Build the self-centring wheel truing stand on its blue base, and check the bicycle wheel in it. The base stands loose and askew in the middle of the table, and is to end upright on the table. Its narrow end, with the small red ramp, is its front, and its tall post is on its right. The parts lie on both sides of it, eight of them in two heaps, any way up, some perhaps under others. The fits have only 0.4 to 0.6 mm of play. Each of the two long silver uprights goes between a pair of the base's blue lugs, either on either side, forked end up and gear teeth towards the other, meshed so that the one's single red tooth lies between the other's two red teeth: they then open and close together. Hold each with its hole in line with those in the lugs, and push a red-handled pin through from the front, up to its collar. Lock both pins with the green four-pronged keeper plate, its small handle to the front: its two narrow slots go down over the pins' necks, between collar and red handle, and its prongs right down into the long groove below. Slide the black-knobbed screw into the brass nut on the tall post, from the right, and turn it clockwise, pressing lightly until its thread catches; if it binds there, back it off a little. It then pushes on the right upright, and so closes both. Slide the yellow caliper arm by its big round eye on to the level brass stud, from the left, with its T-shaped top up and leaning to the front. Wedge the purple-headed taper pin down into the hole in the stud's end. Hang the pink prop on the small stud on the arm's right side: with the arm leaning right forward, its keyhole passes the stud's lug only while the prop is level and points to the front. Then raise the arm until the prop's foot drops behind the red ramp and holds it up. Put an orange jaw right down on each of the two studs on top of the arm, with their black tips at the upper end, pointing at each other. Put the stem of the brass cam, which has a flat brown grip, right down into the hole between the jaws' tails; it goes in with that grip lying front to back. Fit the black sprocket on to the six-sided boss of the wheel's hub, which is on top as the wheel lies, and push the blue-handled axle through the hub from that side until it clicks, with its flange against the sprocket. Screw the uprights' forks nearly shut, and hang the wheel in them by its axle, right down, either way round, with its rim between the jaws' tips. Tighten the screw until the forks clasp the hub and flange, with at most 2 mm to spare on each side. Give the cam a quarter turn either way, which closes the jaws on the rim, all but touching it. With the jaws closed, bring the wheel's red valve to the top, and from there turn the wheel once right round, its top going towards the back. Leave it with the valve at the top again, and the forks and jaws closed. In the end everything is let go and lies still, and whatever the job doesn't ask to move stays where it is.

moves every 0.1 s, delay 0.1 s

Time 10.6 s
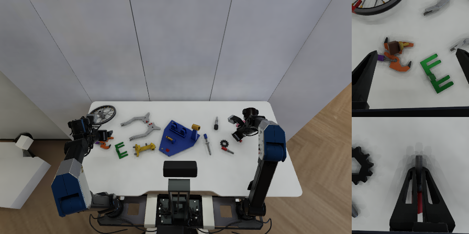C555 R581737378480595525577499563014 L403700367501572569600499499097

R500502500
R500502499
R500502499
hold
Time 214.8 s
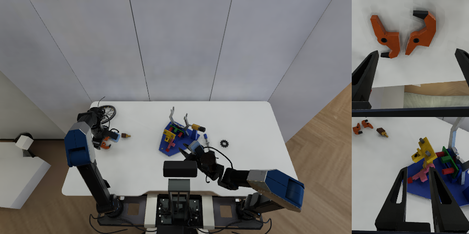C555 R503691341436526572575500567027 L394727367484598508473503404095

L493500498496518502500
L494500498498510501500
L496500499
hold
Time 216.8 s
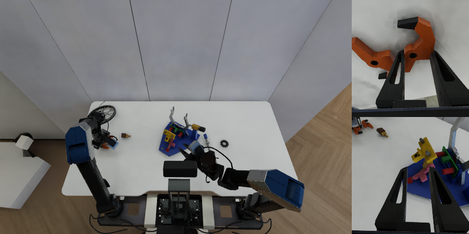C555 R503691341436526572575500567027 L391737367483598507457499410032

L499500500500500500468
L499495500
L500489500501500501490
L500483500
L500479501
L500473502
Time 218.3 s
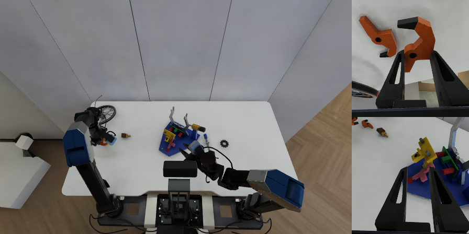C555 R503691341436526572575500567027 L393726366484599506464500407032

L534491499503492494490
L536490498503489493490
L532491498502492494490
L532491498502492494490
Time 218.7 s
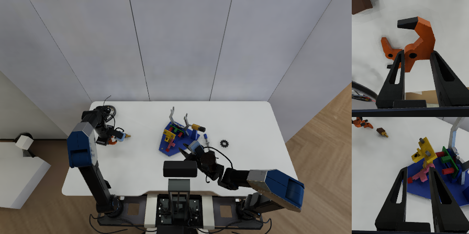C555 R503691341436526572575500567027 L407723365492599507480505402032

L535491498503489493490
L531491498503492495490
L531491498502492495490
L535491497502489493490
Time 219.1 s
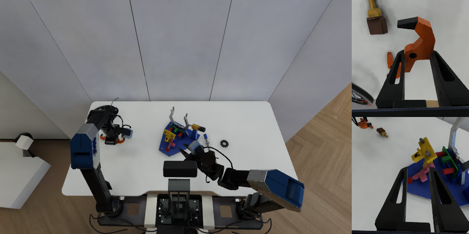C555 R503691341436526572575500567027 L418720365498600509497509400032

L532492498502492494490
L532491498503493494490
L535490498503490493490
L532491498503492494490
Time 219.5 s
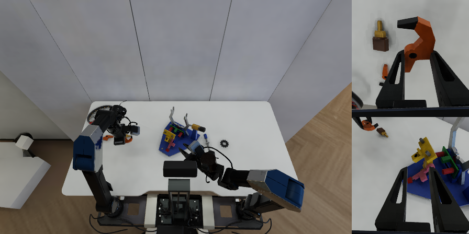C555 R503691341436526572575500567027 L431718363504599511514511402032

L532491498503492494490
L536490498503489493490
L532491498503492494490
L533491498503493494490
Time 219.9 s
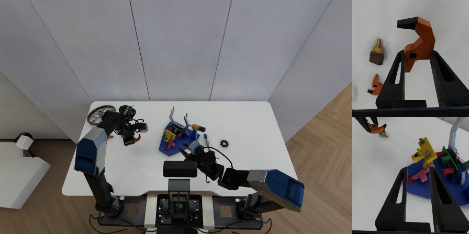C555 R503691341436526572575500567027 L442715363509598516529512405032

L535490497503490493490
L532491498503492494490
L532491498502492494490
L536492498502489493490
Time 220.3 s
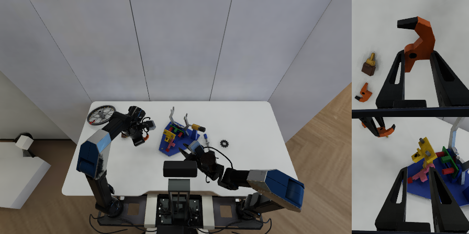C555 R503691341436526572575500567027 L454712362514597520545511411032

L532494498502492494490
L532494497503493495490
L534492498503489494490
L532492497502492494490
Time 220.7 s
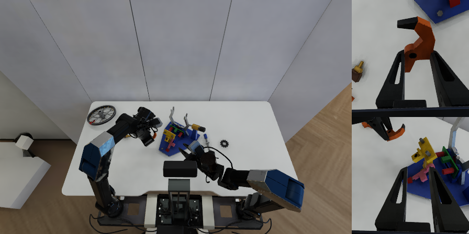C555 R503691341436526572575500567027 L466708361519595526560510421032

L532493497502493495490
L534493498502490494490
L532494498502492495490
L528495498502494496490
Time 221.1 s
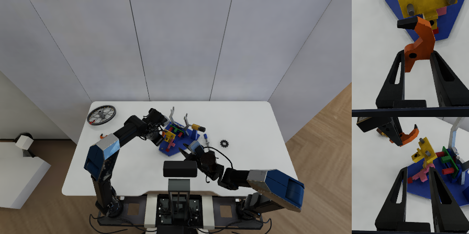C555 R503691341436526572575500567027 L477705360522592531571507430032

L524497499501494496490
L522498498501495497490
L518499499501496497490
L514499499501497498490
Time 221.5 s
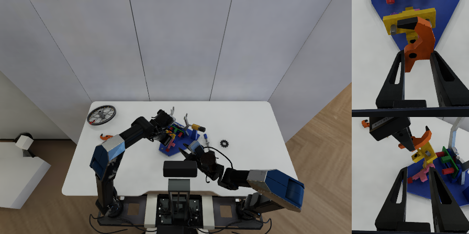C555 R503691341436526572575500567027 L484704359523591534576505436032

L510500501
L510502501500499499490
L509503501500498499490
L509504501500498499490
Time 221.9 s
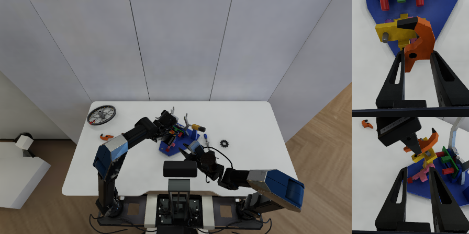C555 R503691341436526572575500567027 L488704360523590536579504439032

L510503502501498498490
L508502502
L505501500
L502501499
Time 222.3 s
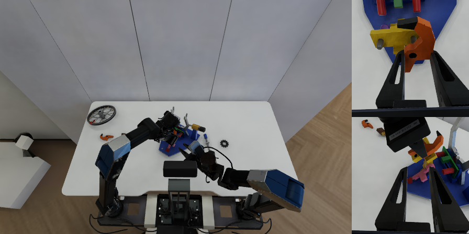C555 R503691341436526572575500567027 L490705360524590537580503440032

hold
hold
L502502500499500501490
L503503500
L502503500
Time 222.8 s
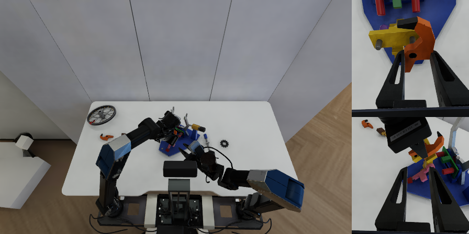C555 R503691341436526572575500567027 L491705360524590537580503440032

L501502499
hold
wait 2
L499499500
L499501501
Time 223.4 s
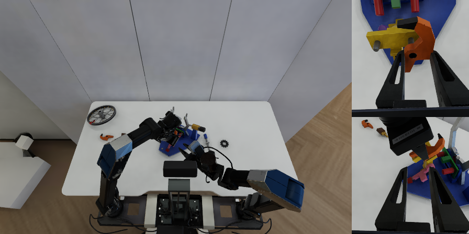C555 R503691341436526572575500567027 L491706360523590536580503440032

L500503503
L500504503
L500504503
L501506503
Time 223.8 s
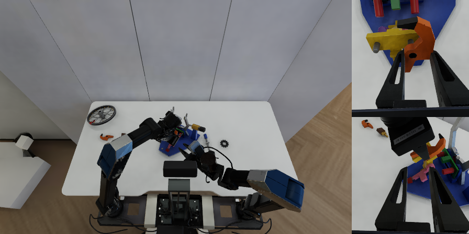C555 R503691341436526572575500567027 L491706361524590537580503440032

L502507505
L501507504
L500507504
L501507504
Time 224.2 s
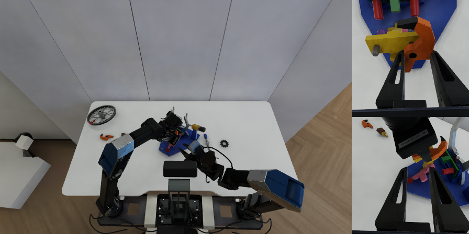C555 R503691341436526572575500567027 L492708362524590537580503440032

L501506504
L500504503
L499502502
L499501501
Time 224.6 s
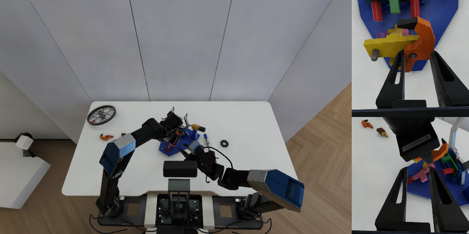C555 R503691341436526572575500567027 L492709362523590537580504440032

L499501501
L499501501
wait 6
L501500500500500500514
L501500500500500500509
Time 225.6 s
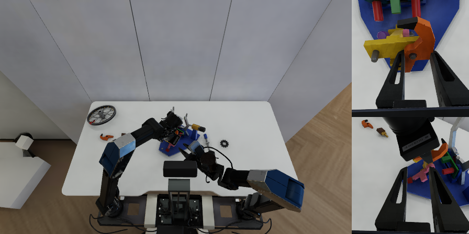C555 R503691341436526572575500567027 L492709363523590537580504440032

L500500500500500500507
hold
hold
hold
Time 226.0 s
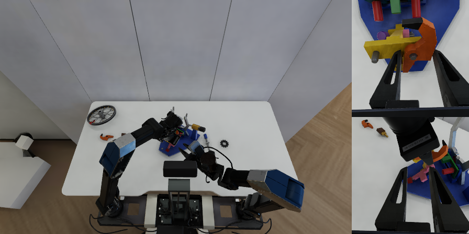C555 R503691341436526572575500567027 L492709363523590537580504440040

L499492497
L498485494
L496477491
L495474489
L498481492
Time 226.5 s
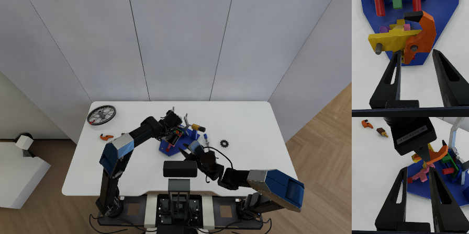C555 R503691341436526572575500567027 L490704360522591535580504440040

L500490496
L500497499
hold
hold
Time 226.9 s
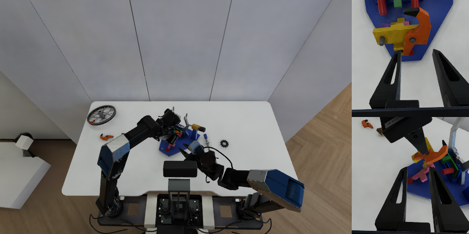C555 R503691341436526572575500567027 L490700359524590537580503440040

hold
hold
L487504502501492500540
L474507506501484500540
L465509506500481500540
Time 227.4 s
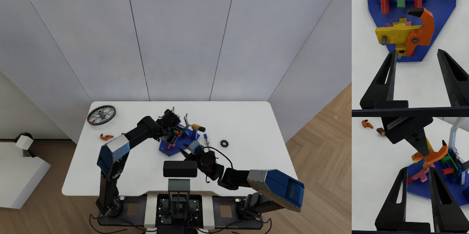C555 R503691341436526572575500567027 L488702360521590538584504446061

L464506508501480499526
L464506506502481499514
L465507506501481499505
L465507506501481499500
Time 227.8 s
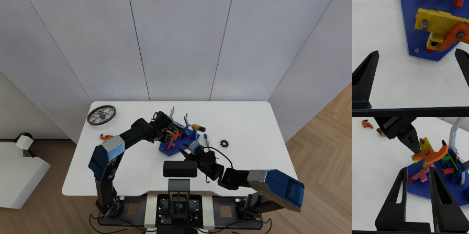C555 R503691341436526572575500567027 L474706363509590543596504473095

L465507507501481500500
L464507506501481500500
L465508506501480500500
L465508506501480500500
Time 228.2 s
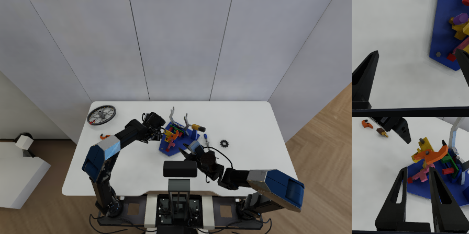C555 R503691341436526572575500567027 L463709365499589545600504496095

L465508506501481499500
L465508506501481499500
L464508506501480500500
L465509506501480500500
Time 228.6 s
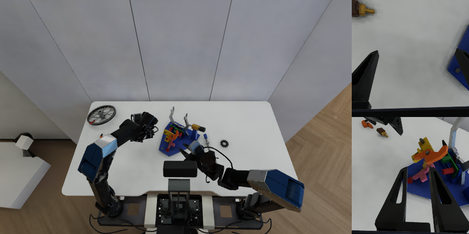C555 R503691341436526572575500567027 L449713368486588544597503526095

L465511506500480500500
L465511506500480500500
L465511506500480500500
L465511506500481500500
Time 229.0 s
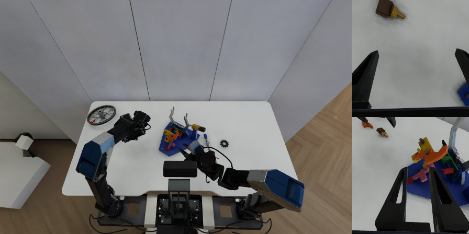C555 R503691341436526572575500567027 L436715370475588541586501551095

L465511506500481500500
L464511506500480500500
L464511505500480500500
L465511505500480500500
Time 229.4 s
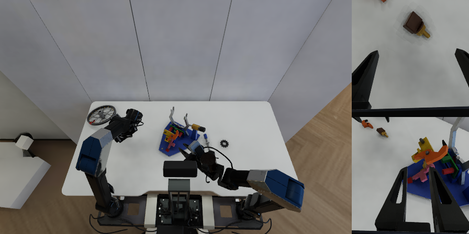C555 R503691341436526572575500567027 L425718372467588535572500569095

L465510505500480500500
L465511506500480500500
L465511506500480500500
L468510505499482500500
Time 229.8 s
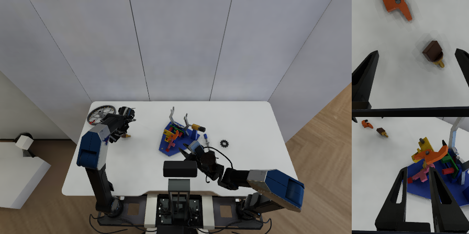C555 R503691341436526572575500567027 L412722375458588525548498587095

L472509504499484500500
L477507504500487500500
L486505502500493500500
L488504501499494500500
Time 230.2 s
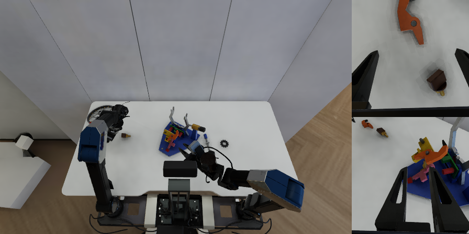C555 R503691341436526572575500567027 L404725376455588517533498594095

L488503501500494500500
L487504502500493501500
L489503501500494500500
L491503501500495500500
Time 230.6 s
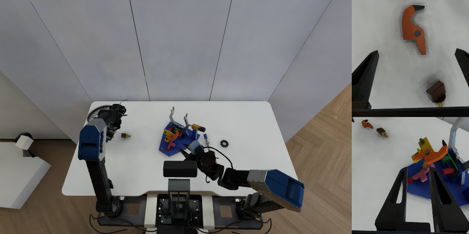C555 R503691341436526572575500567027 L400726377454587514526498596095

L490503501500495500500
L490503501500495500500
L491502501500496500500
L495501500
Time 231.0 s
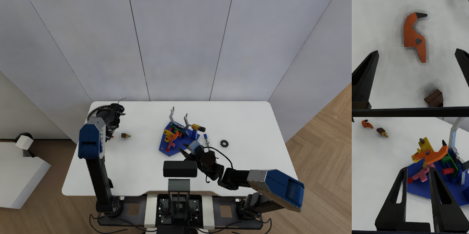C555 R503691341436526572575500567027 L398727377453587512521498598095

L497501499
L498500499
L498500499
L498500500
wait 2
L498506500500499500460
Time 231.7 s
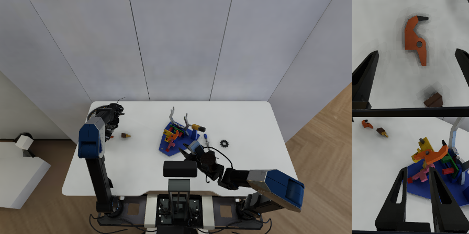C555 R503691341436526572575500567027 L397727377453587512520498598095

L497511500499500500460
L497514500499500500464
L497515500499500500483
L497515500499500500493
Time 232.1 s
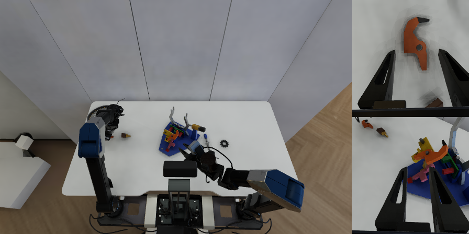C555 R503691341436526572575500567027 L396731378453587512519497598049

L497515500
L497515500
L497515500
L498509500
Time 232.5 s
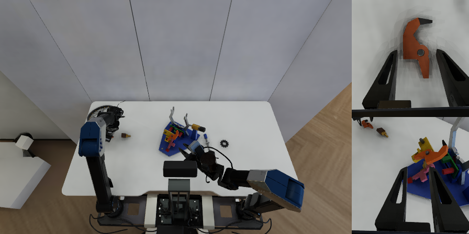C555 R503691341436526572575500567027 L395736378453587511519498598049

L499504499
L500501500500500500460
L500501500500500500460
L500500500500500500464
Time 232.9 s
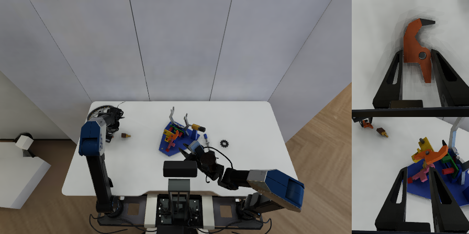C555 R503691341436526572575500567027 L394737378453587511519498598031

L500500500500500500469
L500500500500500500469
L500500500500500500469
L500495500
L500489500
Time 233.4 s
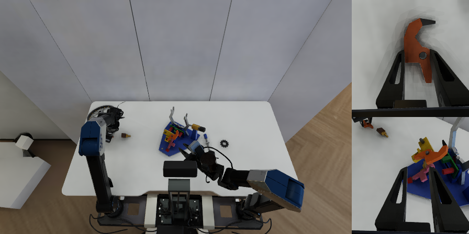C555 R503691341436526572575500567027 L394737378452587510519499598031

L500483500
L500479502
L500474502
L500471502
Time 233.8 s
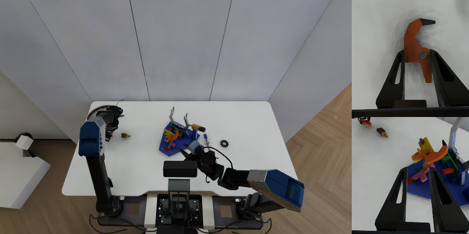C555 R503691341436526572575500567027 L394731377452588509519501598031

L500480502
L500491502
L500497500
hold
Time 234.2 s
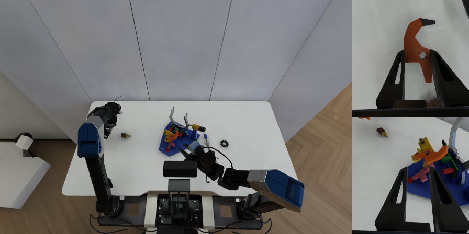C555 R503691341436526572575500567027 L394726378452587510519499598031

hold
L512496499504508501490
L525493498506515502490
L534488495507519503490
L535486496508519503490
